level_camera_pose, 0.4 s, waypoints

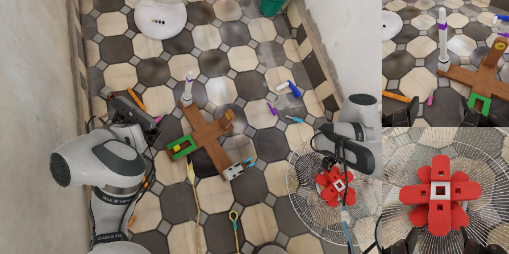R 634 894 132, 26 86 -43, -85 0 -52, 62. L -72 732 246, 41 73 54, 80 0 -60, 60. Camera 1003, 8 95 30, 100 -8 0
R658723283526586457415500448062 L482683311541573554580500440060

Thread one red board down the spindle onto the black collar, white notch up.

R662733278526586457415500448062 L482683311541573555580500440060
